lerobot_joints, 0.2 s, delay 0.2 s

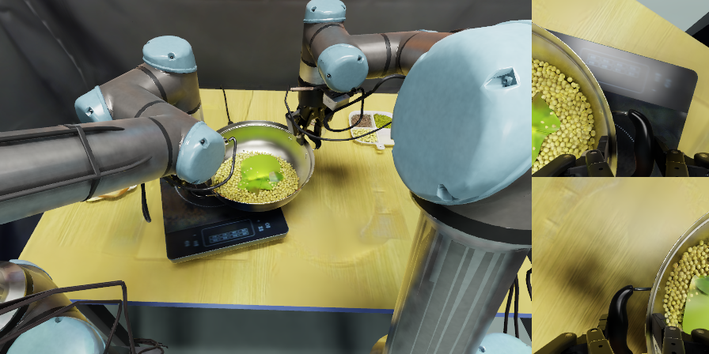R joints 100 -74 98 -114 -90 -23, 544 -72 152, 0 0 -100, -55 84 0, 49. L joints 53 -101 126 -116 -90 -70, 378 185 150, 0 0 -100, -55 84 0, 50. Camera -110 28 723, 67 1 -74, 2 -100 1
{"right_j1.pos": 100.1, "right_j2.pos": -73.8, "right_j3.pos": 97.6, "right_j4.pos": -113.8, "right_j5.pos": -90.2, "right_j6.pos": -23.0, "right_grip.pos": 56, "left_j1.pos": 52.8, "left_j2.pos": -100.8, "left_j3.pos": 126.5, "left_j4.pos": -115.7, "left_j5.pos": -90.0, "left_j6.pos": -70.1, "left_grip.pos": 57}

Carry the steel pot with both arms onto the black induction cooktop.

{"right_j1.pos": 103.2, "right_j2.pos": -70.7, "right_j3.pos": 93.7, "right_j4.pos": -113.0, "right_j5.pos": -90.1, "right_j6.pos": -20.0, "right_grip.pos": 10, "left_j1.pos": 57.8, "left_j2.pos": -100.8, "left_j3.pos": 126.4, "left_j4.pos": -115.8, "left_j5.pos": -90.1, "left_j6.pos": -65.1, "left_grip.pos": 12}
